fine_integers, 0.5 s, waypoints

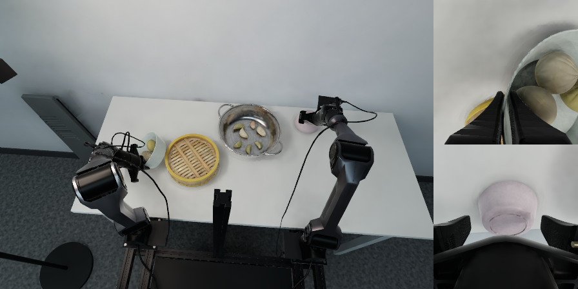R 514 -357 79, 49 -6 -87, 11 99 0, 97. L 233 332 70, 25 -34 -91, 96 20 20, 6. Camera -188 26 981, 52 3 -86, 8 -100 1
51425,-35694,7922,1395,26249,-421,9748,23299,33199,7013,17520,20728,-1312,567

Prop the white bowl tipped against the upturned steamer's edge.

51370,-35670,7935,1470,26210,-376,9844,22820,32343,6568,17458,20621,-1874,0
